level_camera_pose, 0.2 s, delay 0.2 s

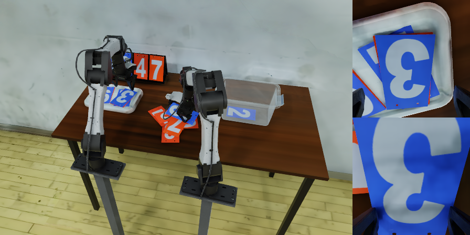R 49 878 976, -5 98 19, 42 -15 90, 74. L -269 860 1175, 7 100 -2, 89 -8 -44, 96. Camera 943, 0 68 74, 100 0 0
R512719494495598519542485590074 L433715544507600498589492456096

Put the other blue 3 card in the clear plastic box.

R520705495497599513539489591071 L433715544507600498589492456097
